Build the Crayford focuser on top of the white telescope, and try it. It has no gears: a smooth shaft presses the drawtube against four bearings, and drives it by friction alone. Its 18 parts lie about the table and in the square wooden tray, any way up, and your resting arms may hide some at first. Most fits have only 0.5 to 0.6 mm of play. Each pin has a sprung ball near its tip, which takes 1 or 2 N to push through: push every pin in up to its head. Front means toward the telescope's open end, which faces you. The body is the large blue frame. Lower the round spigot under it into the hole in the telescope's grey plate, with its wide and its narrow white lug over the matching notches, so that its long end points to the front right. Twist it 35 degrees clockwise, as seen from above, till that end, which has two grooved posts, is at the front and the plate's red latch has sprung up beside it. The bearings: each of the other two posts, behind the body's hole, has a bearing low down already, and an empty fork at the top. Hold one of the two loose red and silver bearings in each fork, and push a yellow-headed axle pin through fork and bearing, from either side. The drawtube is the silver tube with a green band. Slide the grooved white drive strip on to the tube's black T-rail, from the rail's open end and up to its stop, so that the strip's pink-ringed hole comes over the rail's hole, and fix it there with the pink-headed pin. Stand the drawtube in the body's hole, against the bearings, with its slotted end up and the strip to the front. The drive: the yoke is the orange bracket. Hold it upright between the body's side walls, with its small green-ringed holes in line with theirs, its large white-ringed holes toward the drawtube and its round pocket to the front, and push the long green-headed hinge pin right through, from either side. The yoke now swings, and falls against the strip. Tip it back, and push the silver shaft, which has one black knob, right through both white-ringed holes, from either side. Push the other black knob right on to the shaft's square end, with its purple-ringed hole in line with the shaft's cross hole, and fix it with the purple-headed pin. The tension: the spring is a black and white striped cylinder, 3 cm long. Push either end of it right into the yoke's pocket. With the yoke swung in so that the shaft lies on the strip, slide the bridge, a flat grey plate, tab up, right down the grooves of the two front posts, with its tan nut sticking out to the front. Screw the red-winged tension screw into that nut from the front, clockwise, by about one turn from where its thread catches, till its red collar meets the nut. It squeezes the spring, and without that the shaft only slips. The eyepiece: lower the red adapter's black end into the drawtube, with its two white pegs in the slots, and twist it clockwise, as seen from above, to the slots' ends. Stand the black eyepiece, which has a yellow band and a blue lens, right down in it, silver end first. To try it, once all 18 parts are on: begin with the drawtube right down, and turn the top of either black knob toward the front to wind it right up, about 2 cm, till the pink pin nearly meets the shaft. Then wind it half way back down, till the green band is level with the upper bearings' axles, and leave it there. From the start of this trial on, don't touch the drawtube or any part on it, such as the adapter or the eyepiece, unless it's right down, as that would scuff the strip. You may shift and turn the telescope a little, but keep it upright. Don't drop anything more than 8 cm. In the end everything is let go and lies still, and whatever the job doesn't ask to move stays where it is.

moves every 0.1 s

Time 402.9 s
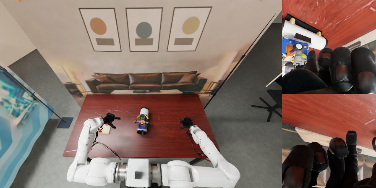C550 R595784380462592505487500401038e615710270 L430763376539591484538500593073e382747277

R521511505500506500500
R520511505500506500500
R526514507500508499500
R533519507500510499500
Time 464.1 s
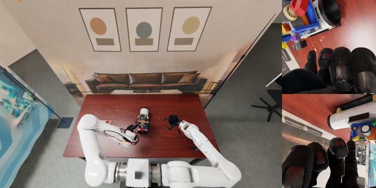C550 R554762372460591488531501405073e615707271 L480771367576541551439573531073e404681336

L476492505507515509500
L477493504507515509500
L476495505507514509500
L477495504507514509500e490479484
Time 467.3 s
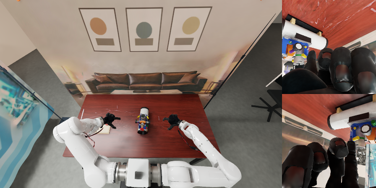C550 R554762372460591488531501405073e615707271 L430763376540590484537500593073e399651315

L497500501
hold
hold
hold
R497501499501497498460
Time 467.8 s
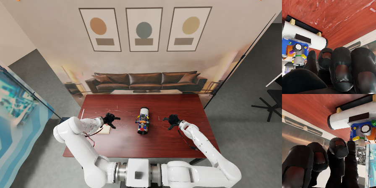C550 R554762372461591488532501405063e615708271 L430763376539591484538500593073e399651315

R494501498503494495460
R490501497505492491474
R487501496506490490500
R484502495506488489500
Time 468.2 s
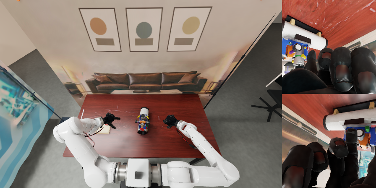C550 R551763371474596490543502410028e615711272 L430763376539591484537500593073e399651315

R483502495507488487500
R481502495508488487500
R481502495507487487500
R481502494507487487500
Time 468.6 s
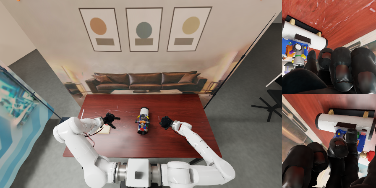C550 R544765369496600497558500419028e613717275 L430763376539591484537500593073e399651315

R481501495507487488500
R480502494507487488500
R481503495507487487500
R480503494507487487500
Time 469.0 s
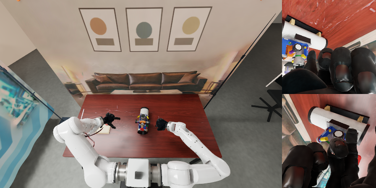C550 R538767367515599507572494430028e611722279 L430763376539591484537500593073e399651315

R480502494507487487500
R479502494507487487500
R480503494508487487500
R480503494508487487500
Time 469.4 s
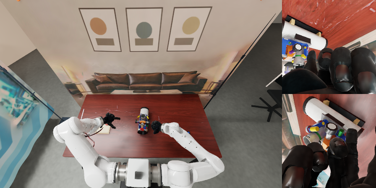C550 R531768365532592521581485443028e607728285 L430763376539591484537500593073e399651315

R480504493507487487500
R479503494507487487500
R479503494506487487500e492500522
R479503494507486487500e493496524
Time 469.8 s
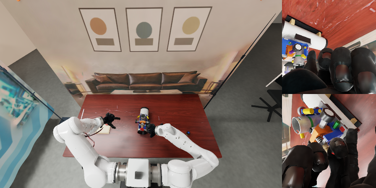C550 R524770363542584533585475454028e604731291 L430763376539591484537500593073e399651315

R481504494508486486500
R480504493507487487500
R479504493506487487500
R480504494507487487500e488493527
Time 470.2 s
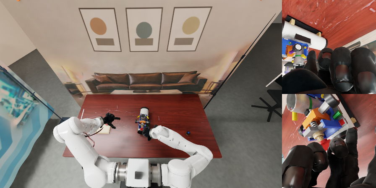C550 R516772361551569551586460469028e598732301 L430763376539591484537500593073e399651315

R480504494507487487500e488488529
R482504495507486486500
R480505495507486486500
R482505496508487485500
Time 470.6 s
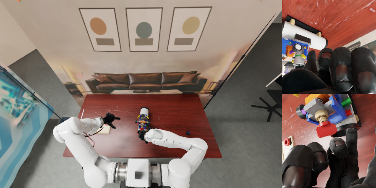C550 R508774359552553567582446480028e593726313 L430763376539591484537500593073e399651315

R483505496508487485500e477470538
R483505496507487485500
R483504498507487486500
R489503499505492491500
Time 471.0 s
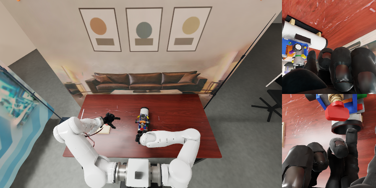C550 R501776357548538579573433487027e583717326 L430763376539591484537500593073e399651315

R492502500504493492500e481480518
R492503500504493492500e479480517
R491502501505493492500
R494502501503496495500
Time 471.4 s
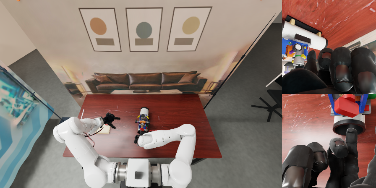C550 R498777357544529585567427490027e576711332 L430763376539591484537500593073e399651315

R495502501501497497500e486484510
R495501503501498497500e484478511
R495500505503497496500
R494501505503497496500
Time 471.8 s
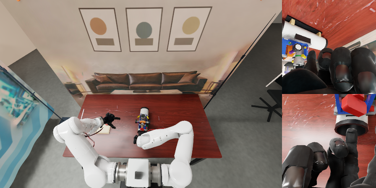C550 R496778358542525587564424491027e571706335 L430763376539591484537500593073e399651315

R495502503501498497500e485483507
R497501502e489483506
R500498503
hold
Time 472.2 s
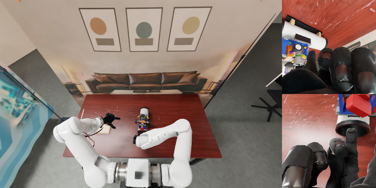C550 R495778359541524588563423492027e568703337 L430763376539591484537500593073e399651315

hold
hold
R500500505502502502500
R499500510504504504500
R500501508502503502500e493487503
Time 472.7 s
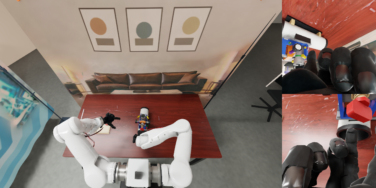C550 R494778361543523587565425488027e567703337 L430763376539591484537500593073e399651315

R500502506501502501500e490480504
R500499509503501501500
R501499508
R501500506e493486502
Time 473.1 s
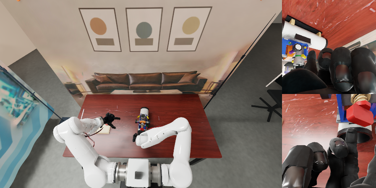C550 R494778363544522587566426485027e565698338 L430763376539591484537500593073e399651315

R501500507e492481502
R501498507
R501499507
R501500506
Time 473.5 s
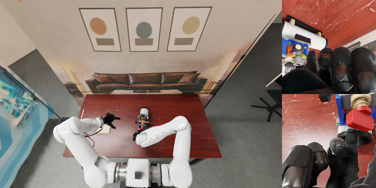C550 R495778365544522587566426485027e563693338 L430763376539591484537500593073e399651315

R501499506e495489500
R500499503e495489501
R500499502
hold
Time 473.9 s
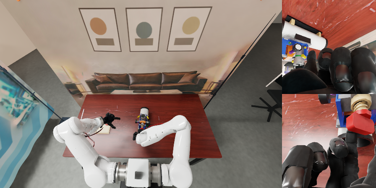C550 R495778366544522587566426485027e562691339 L430763376539591484537500593073e399651315

hold
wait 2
R500500500500500500480
R500500500500500500480
hold
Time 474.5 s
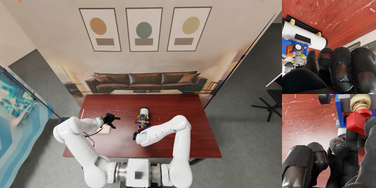C550 R495778366545522587566426485009e562691339 L430763376539591484537500593073e399651315

hold
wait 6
R500499500498502501500
R500499501496503501500
R500498502496503500500
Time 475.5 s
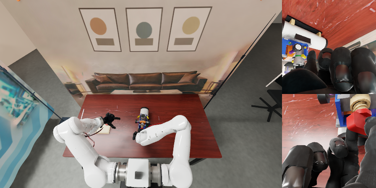C550 R495778366546525585566426486009e562690339 L430763376539591484537500593073e399651315

R500499503497503500500
R500499503e496493500
Re496493500
R501500502
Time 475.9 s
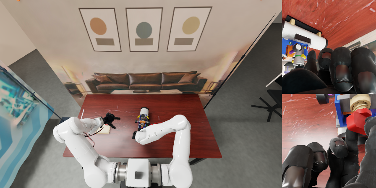C550 R494778366548527583566426486009e561689339 L430763376539591484537500593073e399651315

hold
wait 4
R501500501501500504500
R501500502501501508500
R501500501501501513500
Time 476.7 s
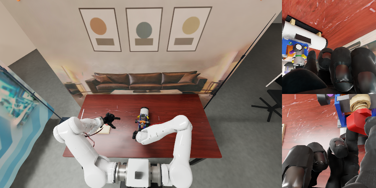C550 R494778367546530584572432485009e565690338 L430763376539591484537500593073e399651315

R500500500501500517500
R501501500501500519500
R501501500501500519500
R501501500501500519500
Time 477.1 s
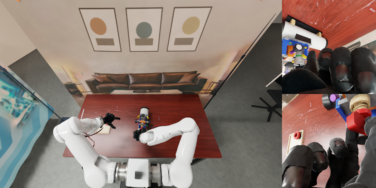C550 R494778367536539585587454484009e576693333 L430763376539591484537500593073e399651315

R501501499501500519500
R501501499501501519500
R501501499501501519500e526519484
R501501499501500519500e525520483
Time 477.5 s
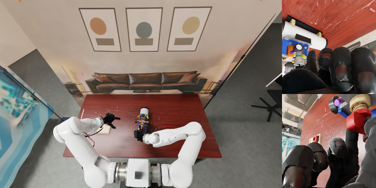C550 R493778367524545586597480484009e585699328 L430763376539591484537500593073e399651315

R501502499500500519500
R501502500500500519500
R501502500501500519500
R501502499501501519500
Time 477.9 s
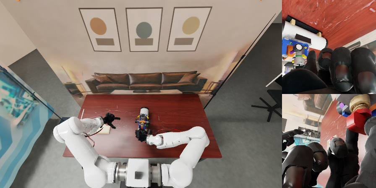C550 R493777367510547588598508484009e592706322 L430763376539591484537500593073e399651315

R500502499500501519500
R500502500500500519500
R500502500501500519500
R500502499501500519500e503525490
